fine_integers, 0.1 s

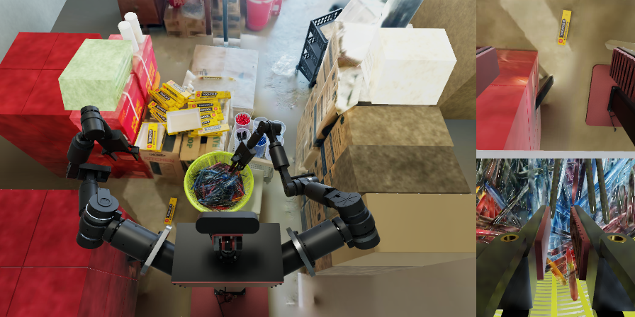R 446 -9 88, -23 41 -88, 87 50 0, 17. L 379 471 356, 4 1 -100, 3 -100 -1, 86. Camera -197 -10 1442, 47 -2 -88, 0 -100 2
44640,-895,8801,-13503,-23356,-3394,1695,37913,47104,35605,-31346,-425,-687,8560

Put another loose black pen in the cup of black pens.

42243,2134,6163,-13682,-21401,-4607,1748,37905,47115,35597,-31338,-447,-682,8560
